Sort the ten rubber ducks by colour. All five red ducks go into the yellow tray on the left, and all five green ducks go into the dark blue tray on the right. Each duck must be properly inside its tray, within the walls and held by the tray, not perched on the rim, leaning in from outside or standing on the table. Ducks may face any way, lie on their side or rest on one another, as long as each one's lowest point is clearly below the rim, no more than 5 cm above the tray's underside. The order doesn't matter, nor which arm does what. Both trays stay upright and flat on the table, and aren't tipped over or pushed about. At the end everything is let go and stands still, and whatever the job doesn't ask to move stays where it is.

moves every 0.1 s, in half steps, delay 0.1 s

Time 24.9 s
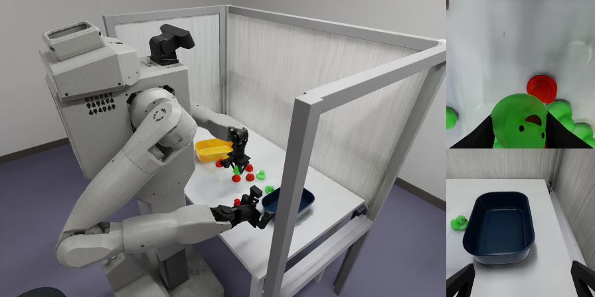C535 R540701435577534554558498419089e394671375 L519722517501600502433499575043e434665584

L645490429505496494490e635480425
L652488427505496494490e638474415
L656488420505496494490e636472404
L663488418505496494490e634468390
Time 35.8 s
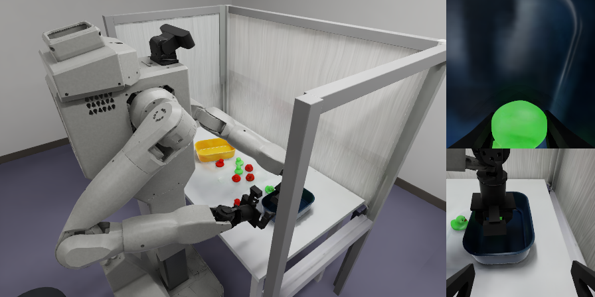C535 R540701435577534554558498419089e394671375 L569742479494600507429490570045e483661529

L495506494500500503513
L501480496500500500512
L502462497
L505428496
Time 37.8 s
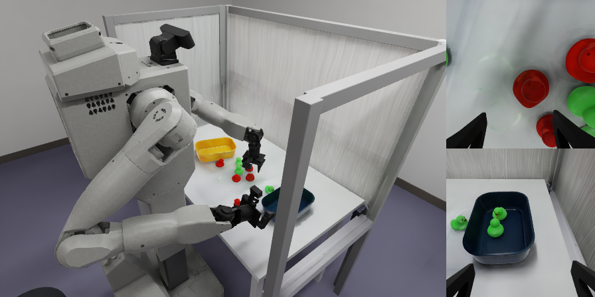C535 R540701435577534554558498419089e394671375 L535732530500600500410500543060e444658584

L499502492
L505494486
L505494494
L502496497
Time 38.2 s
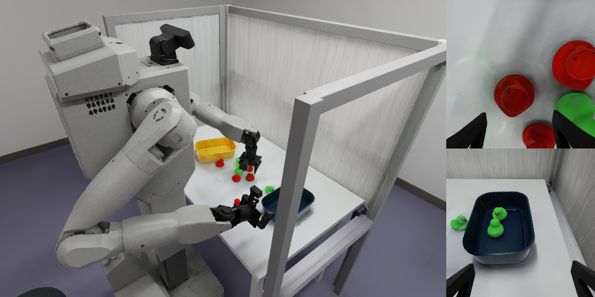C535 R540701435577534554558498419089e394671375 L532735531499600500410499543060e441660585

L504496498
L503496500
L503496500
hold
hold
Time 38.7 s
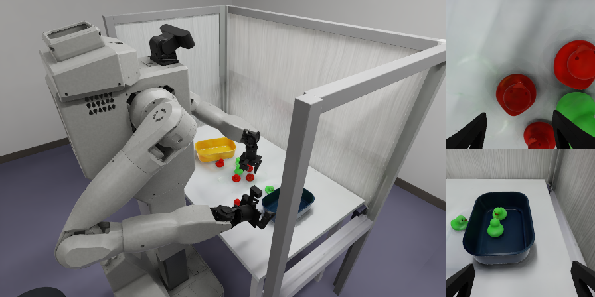C535 R540701435577534554558498419089e394671375 L533734531500600500410500543060e441659584

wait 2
L504518498
L505536496
L504554495
L495566496
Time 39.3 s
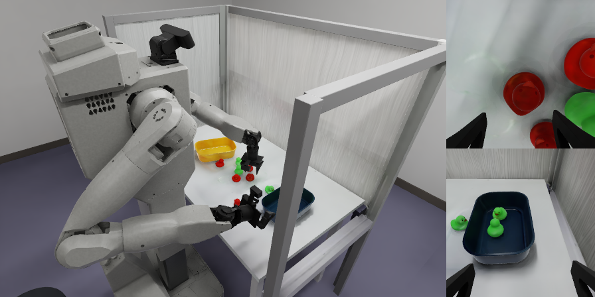C535 R540701435577534554558498419089e394671375 L536736530502600500409501542060e442660583

L490556497
L491538499
L496518499e493518490
L499508502e493514493
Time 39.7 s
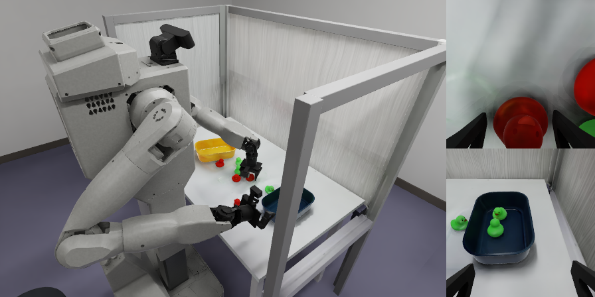C535 R540701435577534554558498419089e394671375 L534745530500600500409500542060e442663581

L496506499499500502492
L491510499499502504492
L491510499500500503495
L493508500
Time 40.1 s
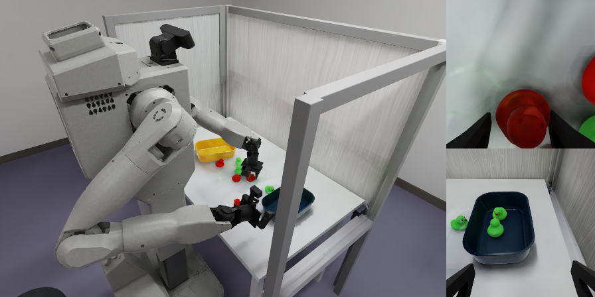C535 R540701435577534554558498419089e394671375 L536744530501600500410501543052e442664580

L494506498
L497504500
L499500502500500500460
L499500502500500500460
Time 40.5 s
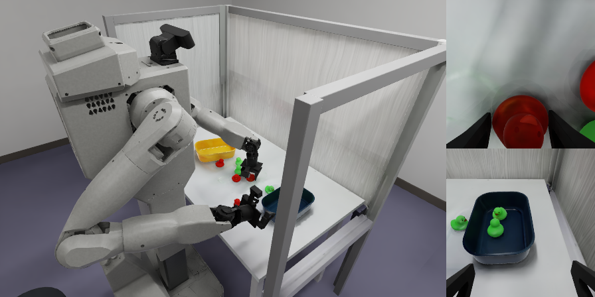C535 R540701435577534554558498419089e394671375 L535745530501600500410501543047e442665580

L500500500500500500467
L499500502500500500467
L500500500500500500467
L500482500
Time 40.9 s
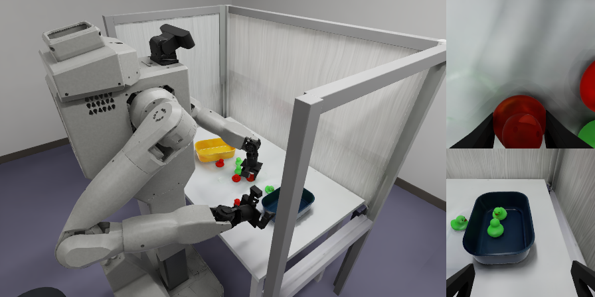C535 R540701435577534554558498419089e394671375 L535745530501600500410501543043e442665580

L500464500
L496422509500498500490
L495388521500494497490
L477380560501482496490
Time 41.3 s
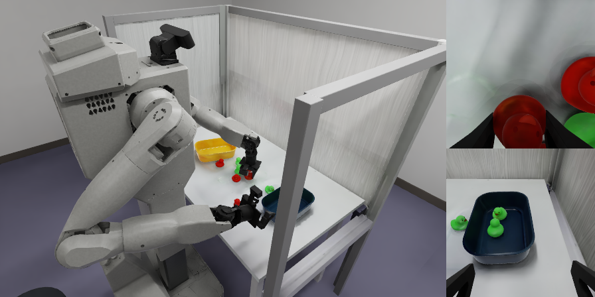C535 R540701435577534554558498419089e394671375 L532738529498600499410499543043e440663583

L456396589502470497490
L422442614502462501490
L409474626502458501490
L400494628500454503490
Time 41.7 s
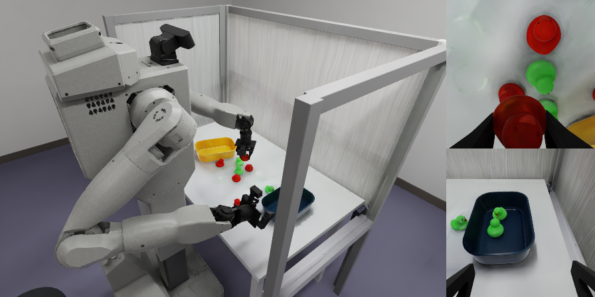C535 R540701435577534554558498419089e394671375 L525719544502600500403502524043e428655594

L395500629499452502490e366470546
L394502630500452500490e364468538
L393500638500450500490e362466531
L400522628502454501490e376476519
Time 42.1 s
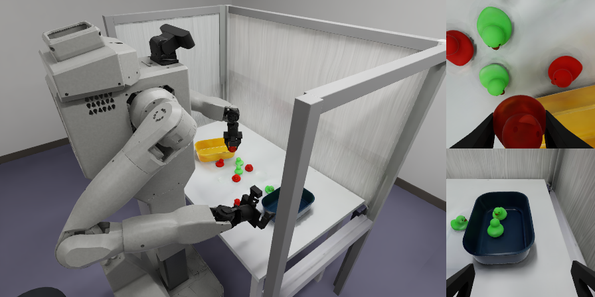C535 R540701435577534554558498419089e394671375 L509719564500600499400500498043e408650601

L408544614502458501490e394486507
L433560572500472503490
L458564534498486503490
L489544505
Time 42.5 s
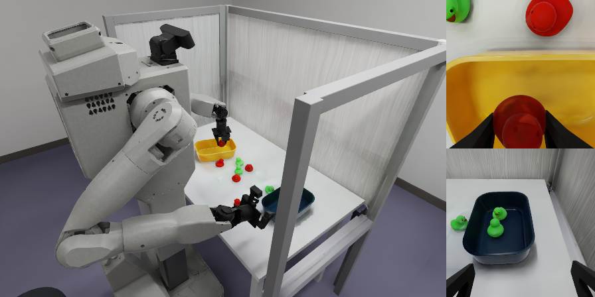C535 R540701435577534554558498419089e394671375 L495726583500600501403501474043e391648603

L498526499
L504512498
L505504496
L504500498
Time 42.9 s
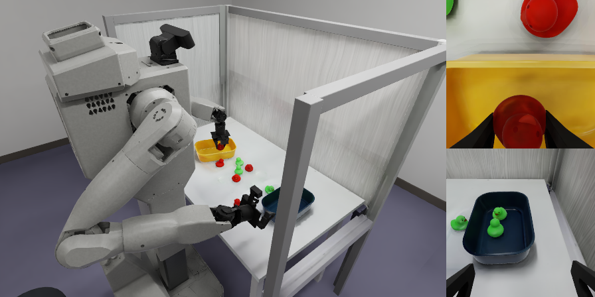C535 R540701435577534554558498419089e394671375 L493731583500600500404500473043e390650602

L504500498
hold
L504500498
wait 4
L501518498
L502538497502498501490
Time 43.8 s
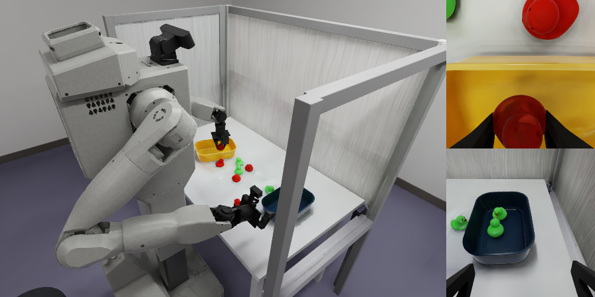C535 R540701435577534554558498419089e394671375 L494732583501600500404501473043e390650601

L501554496
L499562492
L498546496
L497530500
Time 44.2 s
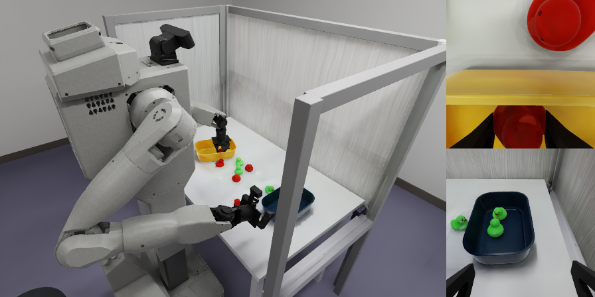C535 R540701435577534554558498419089e394671375 L494741582500600499404500472043e392654600

L499512502503502500515
L500504503503500500515
L500484503500500500513
L502470501
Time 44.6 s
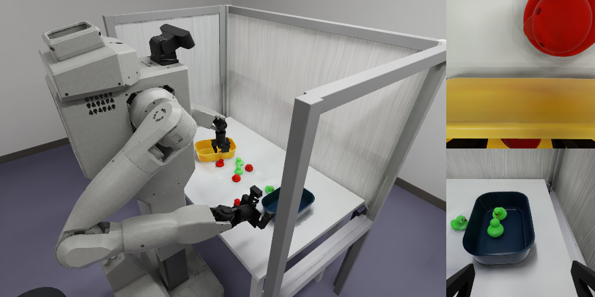C535 R540701435577534554558498419089e394671375 L494744582500600500404500472055e392655599

L502440504
L503412507
L520412502502498497505
L537426493504498498505
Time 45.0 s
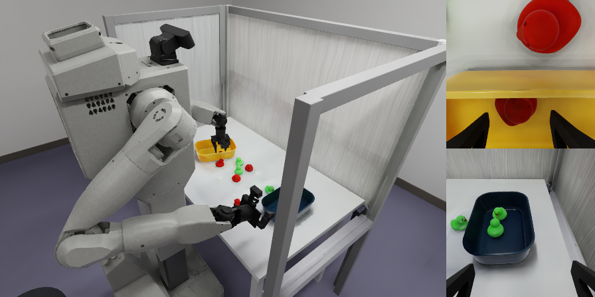C535 R540701435577534554558498419089e394671375 L494734581499600499404499473057e393652600

L564460462
L592480438e587536479
L607498424e602548468
L604510425500500497500
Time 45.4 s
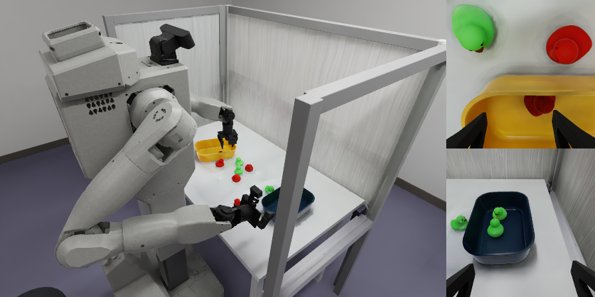C535 R540701435577534554558498419089e394671375 L507726575500600501404500472060e402653600

L577526445
L556538459
L533528482
L517518497
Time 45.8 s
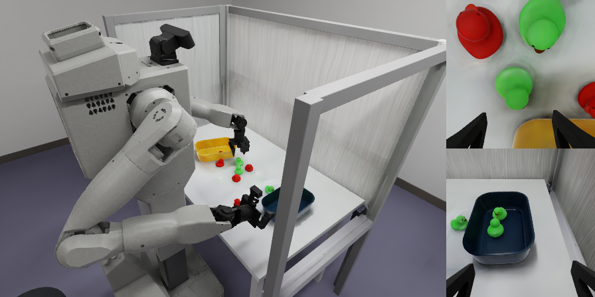C535 R540701435577534554558498419089e394671375 L520731564500600500404500472060e417660594

L503508502
L499506504
hold
hold
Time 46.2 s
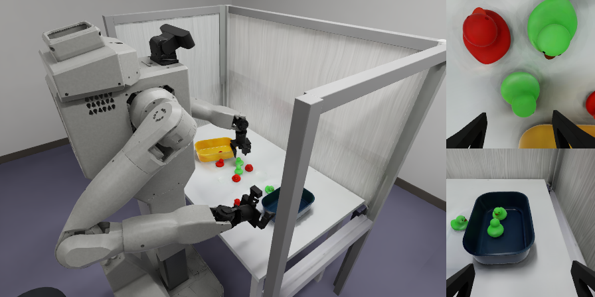C535 R540701435577534554558498419089e394671375 L522733564500600500404500472060e418662592

hold
L499520502500498500500
L498540503
L496558499
L495564496
L496548495
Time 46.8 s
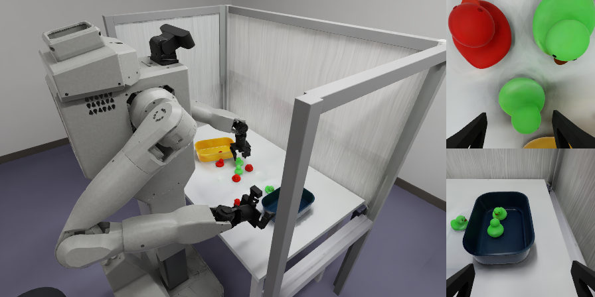C535 R540701435577534554558498419089e394671375 L522740565501600500405501470060e418664591

L499532494
L501512498
hold
L502498501500500500492
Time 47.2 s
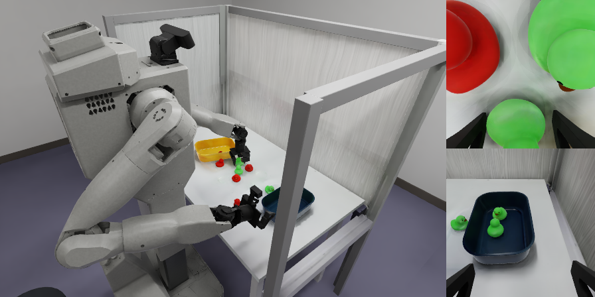C535 R540701435577534554558498419089e394671375 L521746564500600500405500470060e419666588

L502498501500500500492
L502498501500500500495
hold
hold
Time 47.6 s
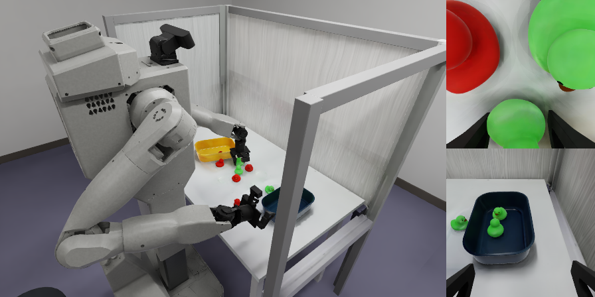C535 R540701435577534554558498419089e394671375 L521746564500600500405500470052e419666588

hold
L500500500500500500460
L500500500500500500460
L500500500500500500468
L500500500500500500468
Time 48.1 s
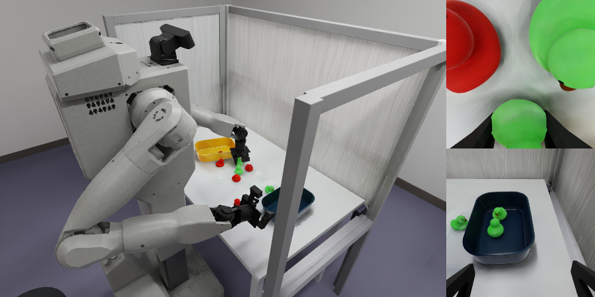C535 R540701435577534554558498419089e394671375 L521746564500600500405500470042e419666588

L500500500500500500468
L500482500
L500466500
L503426492
L511390488
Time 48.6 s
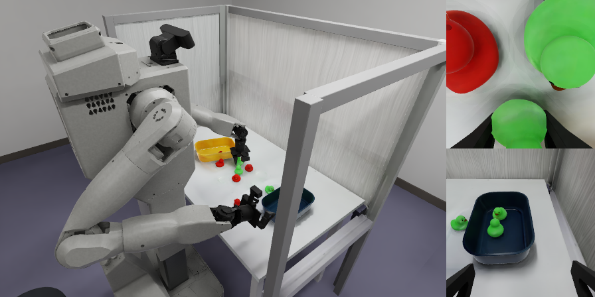C535 R540701435577534554558498419089e394671375 L521743562499600499404499471042e419665589

L532384459499502494490
L547398428499506492490
L554438391497508493490
L560466366496510495490
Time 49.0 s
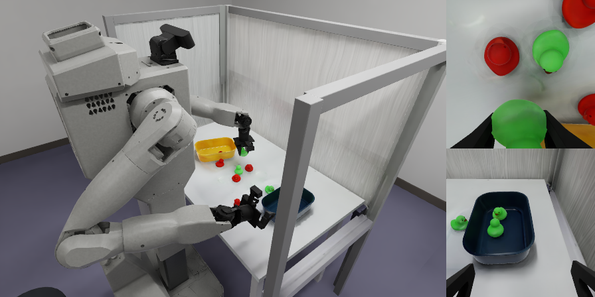C535 R540701435577534554558498419089e394671375 L527723555502600499404502471042e424660591

L560490356495510496490
L560496359495510496490
L562498367496508495490
L563496368496506495490
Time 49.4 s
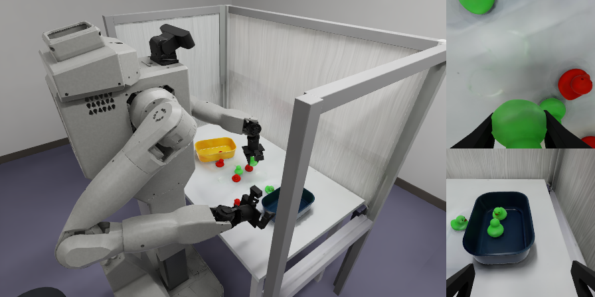C535 R540701435577534554558498419089e394671375 L538721528505600496403504478042e440664581

L563496365496508495490
L563496365496508495490
L563494365495508494490e574522405
L563494365495508494490e570522400
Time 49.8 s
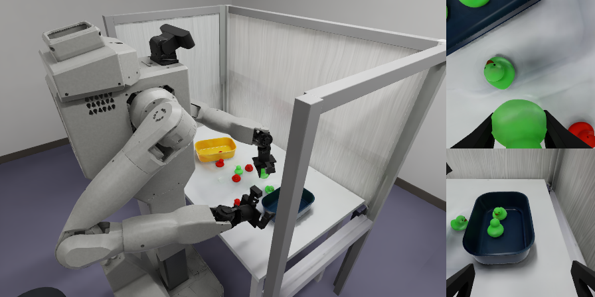C535 R540701435577534554558498419089e394671375 L549721504507600494402506482042e455667567

L558500362495508496490
L556504358495508496490
L553516368495508496490
L550528376495508496490e542518384
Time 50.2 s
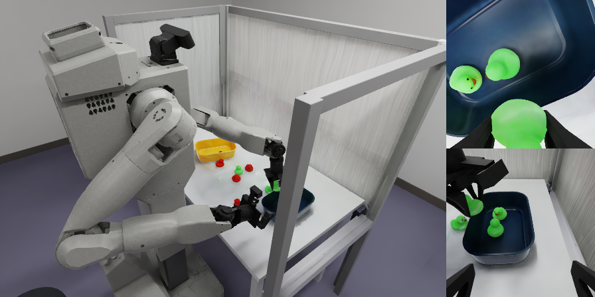C535 R540701435577534554558498419089e394671375 L561720480510599491401509486042e467670549

L534546409497506498490
L516556433
L504544471
L501532496
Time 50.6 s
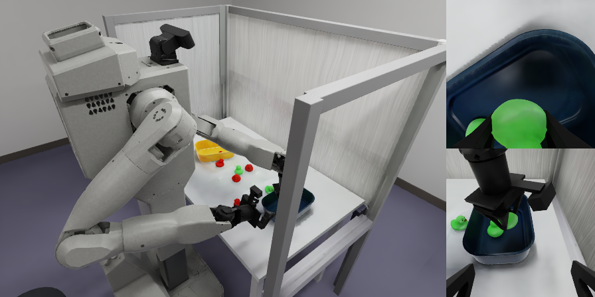C535 R540701435577534554558498419089e394671375 L568728464512599489401511490042e472673532

L497516500
L499506502
hold
hold
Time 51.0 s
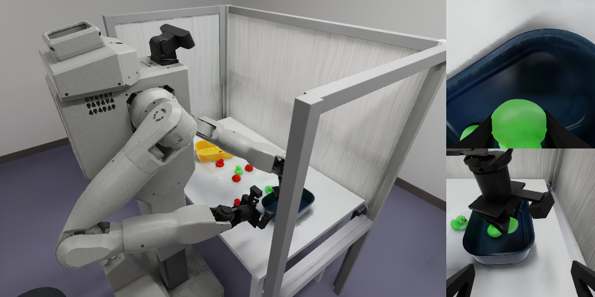C535 R540701435577534554558498419089e394671375 L568731464512599490401511489042e472674530

hold
L501520496
L504540495499502502490
L503558492
L501562491
L499548492
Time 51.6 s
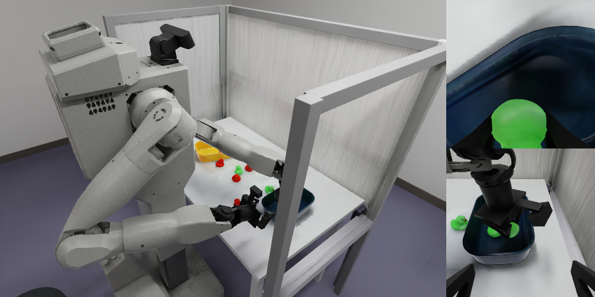C535 R540701435577534554558498419089e394671375 L570738465512599489401511490042e471675527

L497530490
L499512494500500500515
L501502496500500500515
L498484499500500500514
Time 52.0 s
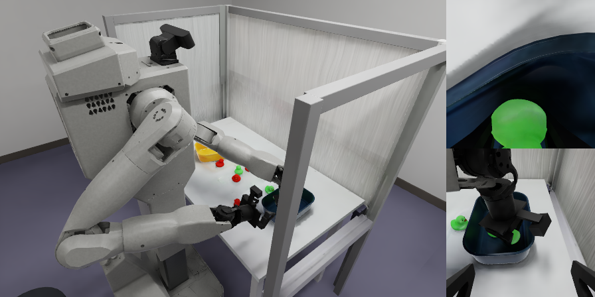C535 R540701435577534554558498419089e394671375 L570743464512599489401511490048e471676524

L497468500
L487434508500502500500
L480408518502504501500
L450416535504512501505
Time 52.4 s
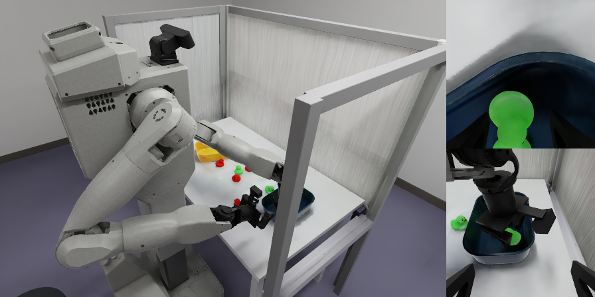C535 R540701435577534554558498419089e394671375 L567736462510599488401509491056e470675528

L426434545507518500505
L390470554511524505500
L375496557511526508500
L370502557511528508500
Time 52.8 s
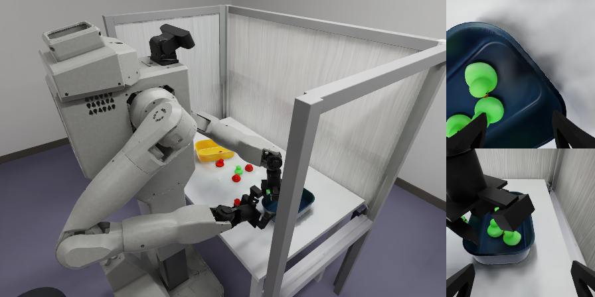C535 R540701435577534554558498419089e394671375 L550724467507599491400507506060e467672545

L373500556511528505500
L386508551510526503500
L394518547509524501500
L420534536508518503500
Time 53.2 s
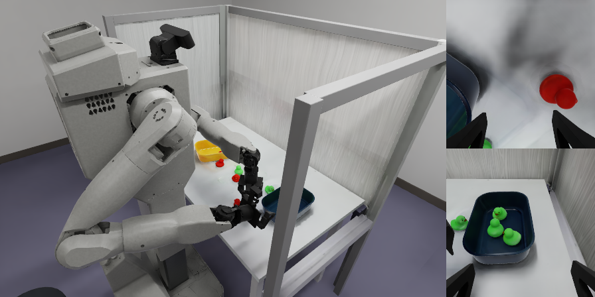C535 R540701435577534554558498419089e394671375 L526726475502600496403503525060e457672560

L442546529506512502500
L474536516504506501500
L488524506
L498510503
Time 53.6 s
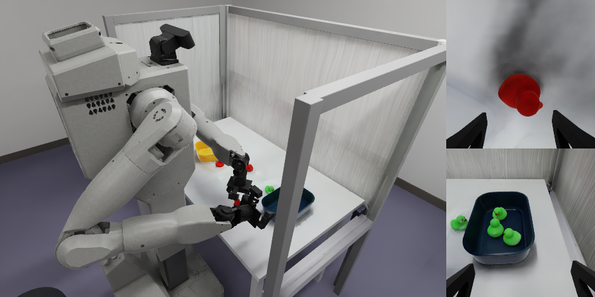C535 R540701435577534554558498419089e394671375 L516733479500600500406500533060e451672566

L500506503
L500502503
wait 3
L504520505
L504538508
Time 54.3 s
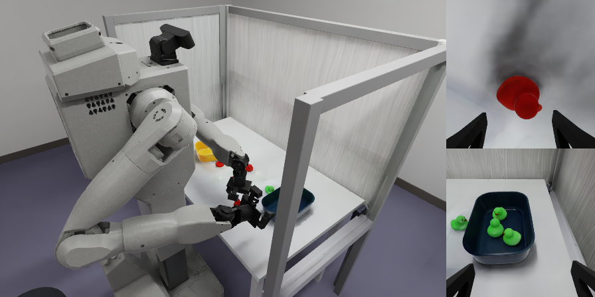C535 R540701435577534554558498419089e394671375 L516734480500600500406500533060e450673565

L503554507
L494562501
L496548499e477530481
L495530496e478526482
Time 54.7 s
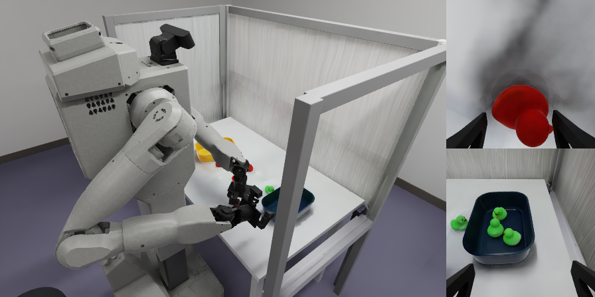C535 R540701435577534554558498419089e394671375 L517744481500600501406500533060e448676564

L496512492
L496504495
L500498497497500500492
L500498497497500500492
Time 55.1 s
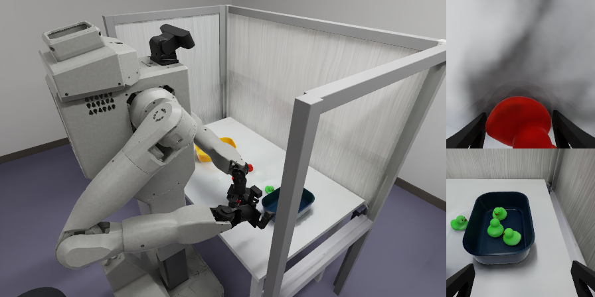C535 R540701435577534554558498419089e394671375 L517746481501600501406500533058e445679562

L497500498499500502495
hold
hold
hold
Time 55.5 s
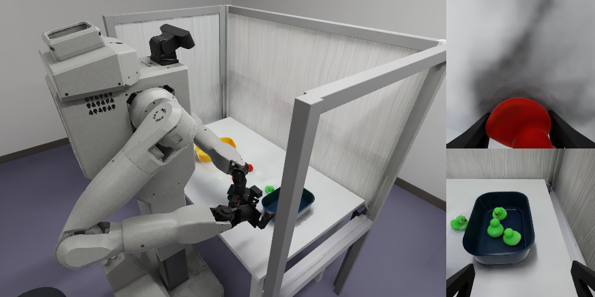C535 R540701435577534554558498419089e394671375 L516746481500600500406500533052e445679562

L500500500500500500460
L500500500500500500460
L500500500500500500465
L500500500500500500465
